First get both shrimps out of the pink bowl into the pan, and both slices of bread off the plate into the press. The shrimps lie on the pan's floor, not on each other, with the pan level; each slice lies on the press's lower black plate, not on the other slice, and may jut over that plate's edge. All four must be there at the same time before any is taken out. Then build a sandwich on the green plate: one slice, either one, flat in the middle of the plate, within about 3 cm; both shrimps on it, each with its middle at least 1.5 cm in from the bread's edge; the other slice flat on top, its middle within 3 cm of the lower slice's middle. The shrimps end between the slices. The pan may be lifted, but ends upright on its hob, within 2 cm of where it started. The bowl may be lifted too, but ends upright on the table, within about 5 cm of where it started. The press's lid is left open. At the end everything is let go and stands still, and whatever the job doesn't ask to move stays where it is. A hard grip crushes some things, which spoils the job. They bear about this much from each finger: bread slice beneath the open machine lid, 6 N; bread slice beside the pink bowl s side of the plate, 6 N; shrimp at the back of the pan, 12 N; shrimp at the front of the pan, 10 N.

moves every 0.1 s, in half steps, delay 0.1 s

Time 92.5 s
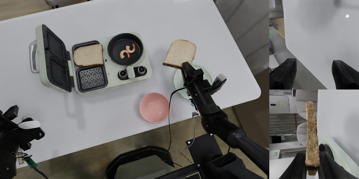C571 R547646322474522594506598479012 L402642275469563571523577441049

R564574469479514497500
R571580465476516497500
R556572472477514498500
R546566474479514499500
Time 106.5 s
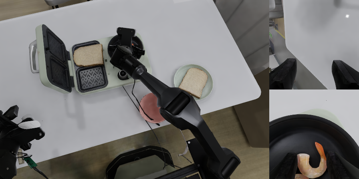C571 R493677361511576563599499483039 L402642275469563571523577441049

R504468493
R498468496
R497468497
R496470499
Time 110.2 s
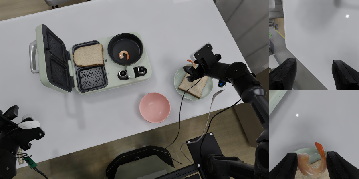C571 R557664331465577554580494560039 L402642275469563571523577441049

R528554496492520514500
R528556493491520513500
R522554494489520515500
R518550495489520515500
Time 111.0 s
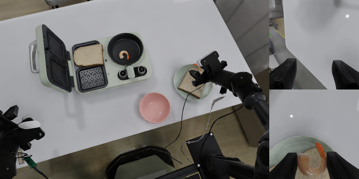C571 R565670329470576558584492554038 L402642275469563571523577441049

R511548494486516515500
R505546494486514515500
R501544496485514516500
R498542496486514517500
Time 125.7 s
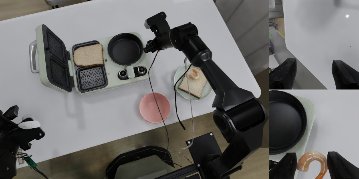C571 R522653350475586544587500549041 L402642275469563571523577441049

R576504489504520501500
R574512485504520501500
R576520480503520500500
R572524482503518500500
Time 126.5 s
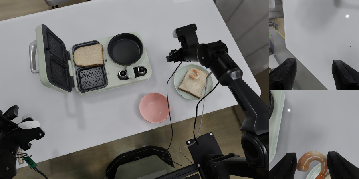C571 R544655339483586549595501532041 L402642275469563571523577441049

R565554468496518499500
R564558467494518497500
R562562462494516497500
R559566460491516497500
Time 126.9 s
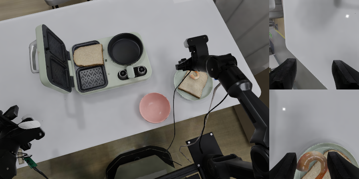C571 R555661330489587548598501521041 L402642275469563571523577441049

R555566461491516497500
R540556474493512499500
R533552479494510497500
R530548482493508496500
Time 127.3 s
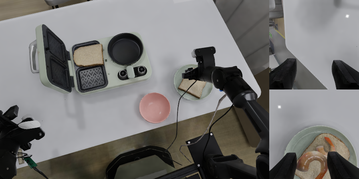C571 R561667324492588547599501515041 L402642275469563571523577441049

R530548482491508497500
R528546485491508497500
R524544486493506499500
R518542489493504499500
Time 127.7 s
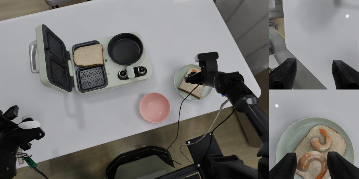C571 R564669320494589545599501511041 L402642275469563571523577441049

R517540491494504497500
R515538492494504497500
R517538491493504499500
R518540492491504497500
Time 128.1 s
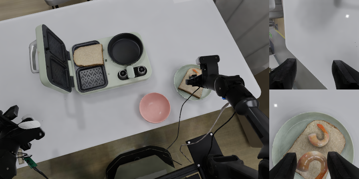C571 R566671318495589545600501510041 L402642275469563571523577441049

R515536495493504499500
R511532497493502499500
R508530500494502497500
R508530500494500497500
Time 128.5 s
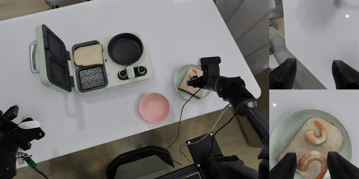C571 R567672318496589545600501508041 L402642275469563571523577441049

R506530500493502499500
R506530500494500497500
R506528500494500497500
R506522500
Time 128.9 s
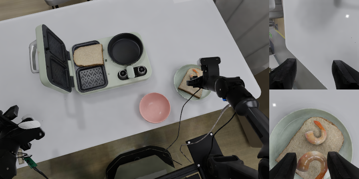C571 R567674318496590544600500508041 L402642275469563571523577441049

R504514498
R503506500
hold
hold
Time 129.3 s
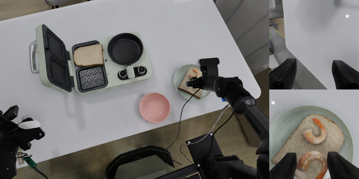C571 R568676318497590543600500508041 L402642275469563571523577441049

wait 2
R500520500
R500540500
R501548499
R500544500
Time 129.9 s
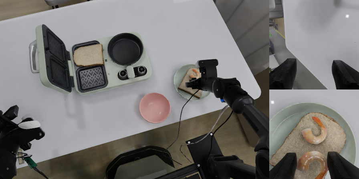C571 R568681317497591542600499508041 L402642275469563571523577441049

R499526501
R499516501
R497506500
hold
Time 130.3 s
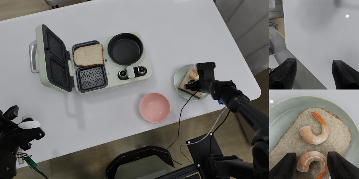C571 R568684317497591542600499508041 L402642275469563571523577441049

R499494499499500501509
R500488497499500501509
R503470494499500501505
R505450491
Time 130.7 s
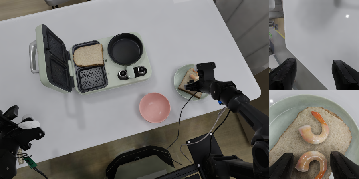C571 R569684317497591542600499509049 L402642275469563571523577441049

R504454496
R500470497
R497484500
R496486502
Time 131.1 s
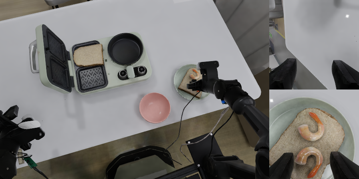C571 R570680316497591541600499508049 L402642275469563571523577441049

R496486502
R496486502
R497490500
R497494500
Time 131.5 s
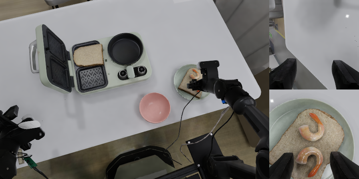C571 R570679316497591542600499508049 L402642275469563571523577441049

hold
hold
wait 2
R503466506513502501500 L517470529504498490500
R506430511526502502500 L530442558506496479500
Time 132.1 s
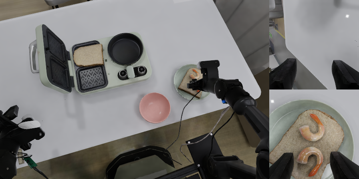C571 R569678316497590542600500508049 L402642276469563571524577441049

R509406511535504503500 L541420579510494471500
R512402508537504501500 L543416583510492468500
R513404504537504501500 L544422582509488467500
R514404502538506503500 L544426579507486466500
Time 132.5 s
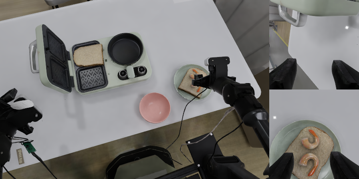C571 R570662318496581558600500507049 L408630288476563573538576447049

R515404498540506501500 L542432578507484466500
R514402497540506501500 L541436576507482466500
R510436501528504502500 L541444573507482469500
R507470507516502501500 L539448569506480470500
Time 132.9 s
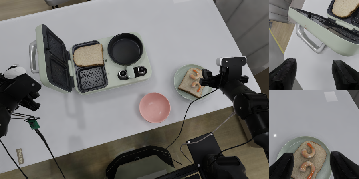C571 R572646317497568573600499505049 L414621303482565574557568454049

R506494511508502500500 L530460547506484479500
R506500511506502500500 L529464546506482479500
R505500513506502500500 L532464554506480476500
R505498513506502500500 L527466541506484481500
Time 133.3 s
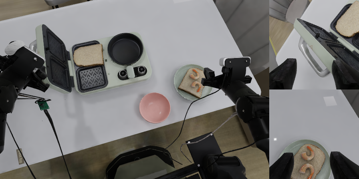C571 R572644317497566575600499505049 L421618316484567572573557463049

R503500511 L528472543506482479500
R502502507 L530474550506478476500
R502506504 L524472536506482481500
R501506501 L525480537506480481500
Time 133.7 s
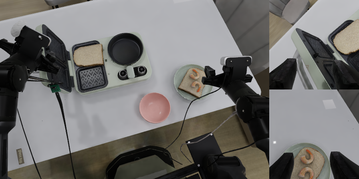C571 R572643318497564577600499504049 L425619325486569571583547470049

R501504501 L527484544508476477500
L521478530508480483500
L522486532506478481500
L523490537508476480500
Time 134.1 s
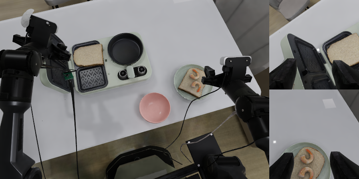C571 R573644318497564577600500504049 L430624334487572568592535481049

L518480528509480484500
L518490525508478483500
L518494530508474480500
L514484524509478484500
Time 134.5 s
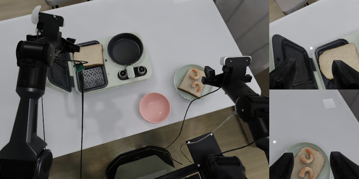C571 R573644318497564577600500504049 L434631341487574566597523493049

L514490524509478484500
L512490522511478485500
L511484521511478485500
L505466507510484493500
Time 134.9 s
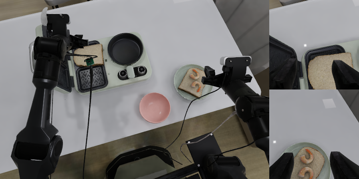C571 R573644318497564577600500504049 L438643349488576563599509508049

L501460501510488495500
L500454500511488497500
L500452503513488498500
L500450503513490498500
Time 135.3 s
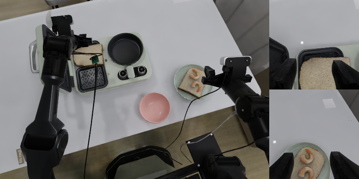C571 R573644318497564577600500504049 L439647351488577562599504514049

L499446499511492500500
L497442497511494500500
L497440494513494501500
L497440494513494501500
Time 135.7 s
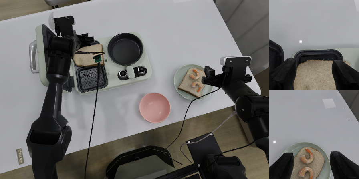C571 R573644318497564577600500504049 L440651353487578562598501519049

L500440497513494501500
L498436496511496502500
L498432493512498505500
L495426487510498507500
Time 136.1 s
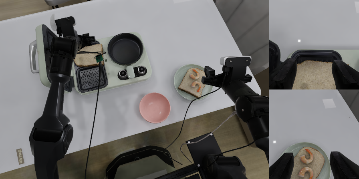C571 R573644318497564577600499504049 L440654354488578561598498522049

L495422487510500507500
L494422486512500508500
L494422486512500508500
L494430489512500505500
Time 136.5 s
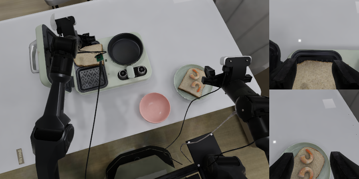C571 R573644318497564577600499504049 L440652354487578562597499522049

L497444492510500504500
L497466494
L499490499
hold
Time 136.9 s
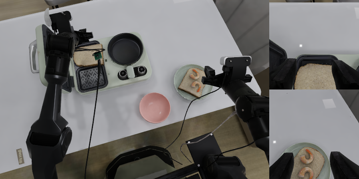C571 R573644318497564577600499504049 L440643353485574565597500522049

L500506500
L500504500
L500504500
hold
hold
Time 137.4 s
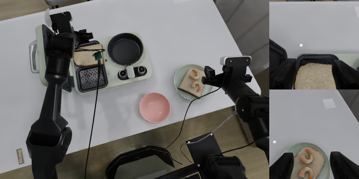C571 R573644318497564577600499504049 L440644353485575565597500522049

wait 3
L500520511
L502540521503500500500
L503560530506500500500
L503576535
L504580537503500500500
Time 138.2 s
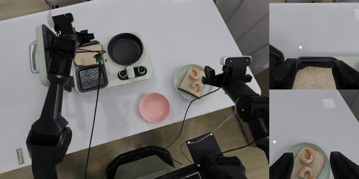C571 R573644318497564577600499504049 L440650357485572567598500522049

L503578535503500500500
L503572532
L503570532504500501500
L500564527
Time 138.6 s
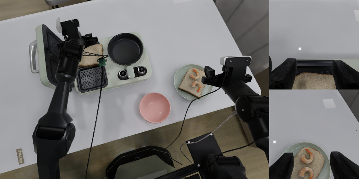C571 R573644318497564577600499504049 L440661361485572568598500522049

L501552525
L499544518
L499536513
L500524508
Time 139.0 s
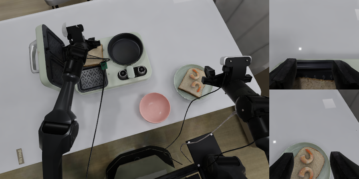C571 R573644318497564577600499504049 L440671364484571568598501521049

L500518506
L503518491
L505516480
L508514461
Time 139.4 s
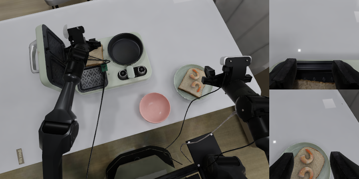C571 R573644318497564577600499504049 L440673364485570570598500522049

L512516449
L513516441
L513518439
L513520439
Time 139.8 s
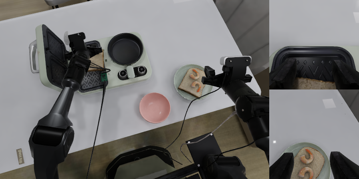C571 R573644318497564577600499504049 L443673356485569571598499521049

L512522437494498500500
L512522437493498499500
L510524436493496499500
L508526436492496500500
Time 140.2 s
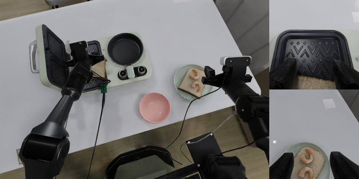C571 R573644318497564577600499504049 L445672347486568572598499520049

L508528436493496502500
L506528435493496502500
L506530435493494502500
L503532435492494503500
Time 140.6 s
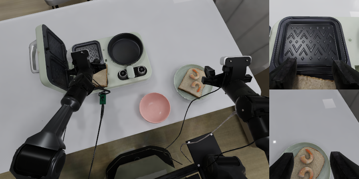C571 R573644318497564577600499504049 L449672337488568572598498519049

L502532433492494503500
L496532442490492505500
L492532449490492505500
L486522468492490506500
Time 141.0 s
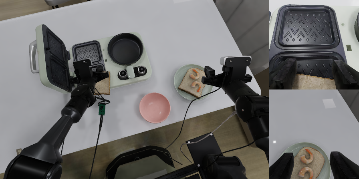C571 R573644318497564577600499504049 L452672329490568572598496518049

L481512479492490506500
L478492488493490507500
L476474491492490509500
L481462474492490509500
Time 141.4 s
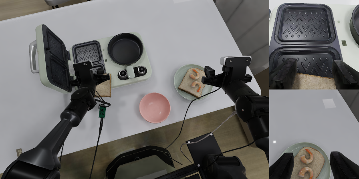C571 R573644318497564577600499504049 L453670327491568572598495517049

L484456458493490507500
L492466438493490507500
L497484421493492507500
L494504424490492507500
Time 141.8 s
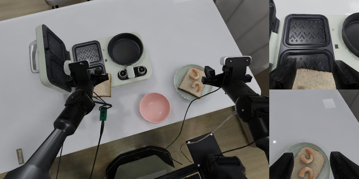C571 R573644318497564577600499504049 L454658321490567574598495518049

L493512422492490509500
L492514424493490510500
L492518427495488512500
L485522451493488510500
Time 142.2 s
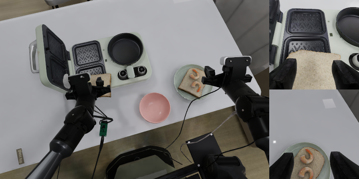C571 R573644318497564577600499504049 L457654308491566575598494517049

L481524458495488512500
L479526461493488513500
L480528463493488513500
L476526470492488514500
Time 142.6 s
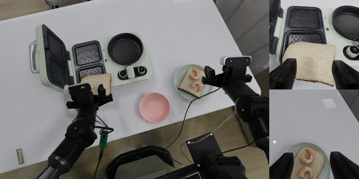C571 R573644318497564577600499504049 L460652301492564576598493517049

L474528475492488514500
L474528478491488516500
L472530480491488516500
L472530480491488516500
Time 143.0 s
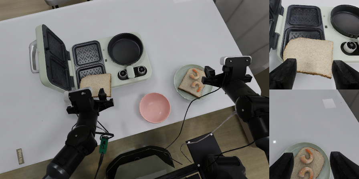C571 R573644318497564577600499504049 L461651297492564577598492517049

L471532481491488516500
L473532485492488517500
L470532491492488517500
L469532495492488517500
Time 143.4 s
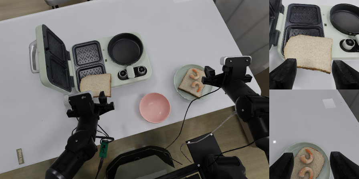C571 R573644318497564577600499504049 L461651294493563577598492516049

L467532500491488516500
L467532500489488517500
L467532500489488517500
L469532501491488516500
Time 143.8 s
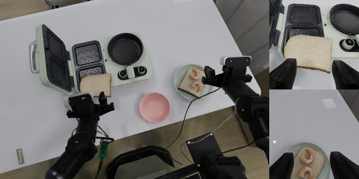C571 R573644318497564577600499504049 L461651294492563577598492517049

L473530500492488514500
L480524501493492510500
L486512501496494507500
L494504500
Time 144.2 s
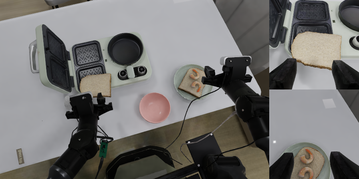C571 R573644318497564577600499504049 L458654294485565574598498521049

hold
hold
hold
L503498503
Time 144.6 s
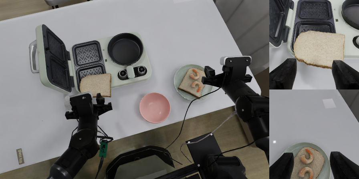C571 R573644318497564577600499504049 L457655293483566574597500522049

L503498503
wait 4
R470506494502496513500 L491498475493508499500
R440512488504494523500 L483496451487516499500
R429516486505492527500 L479496440483520498500
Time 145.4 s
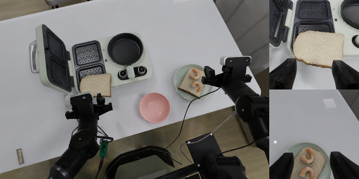C571 R571644318495564577600502504049 L457654292485567573598501520049

R420514483505492530500 L483494436484522496500
R416510482504492534500 L492494438487528496500
R420508483504494534500 L498496443490528493500
R419510482501494534500 L508492450495530493500
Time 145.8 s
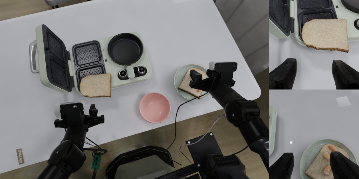C571 R558647316482562576598518509049 L452652282491573568600504509049

R417510480501496534500 L515488454500532492500
R421512482498498531500 L517488461503532491500
R420516483494498533500 L521482465508532491500
R417520483491498533500 L526478469514532491500
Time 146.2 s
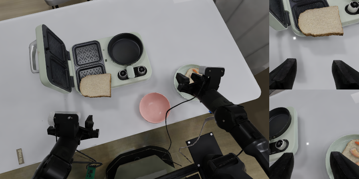C571 R542648313467557575592538511049 L452650272503576565599505490049

R421520482493496529500 L526474475517528488500
R421520482490498529500 L526468478521528486500
R419520482488498530500 L528462479525526485500
R423518483487500529500 L526462483526524483500
